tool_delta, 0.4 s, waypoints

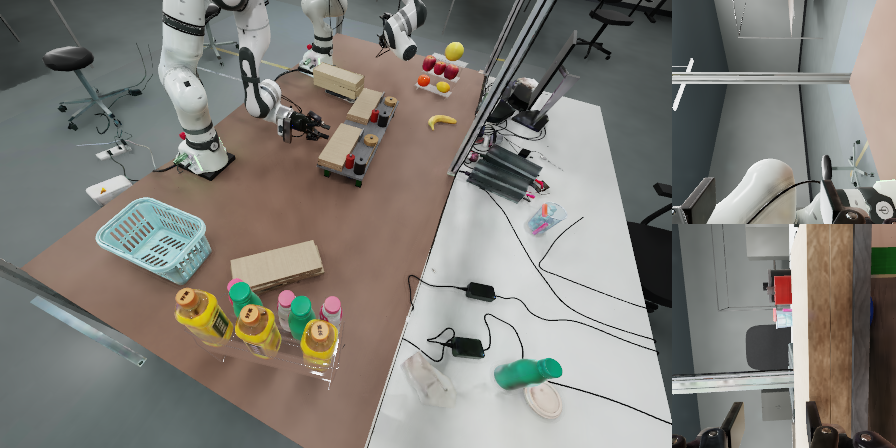R 11 737 1035, 93 7 -35, -7 100 3, 46. L 267 522 1656, -28 5 96, 2 100 -4, 74. Camera 874, 6 81 59, 100 -7 0

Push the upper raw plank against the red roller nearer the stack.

R501441464500500500501 L500500500
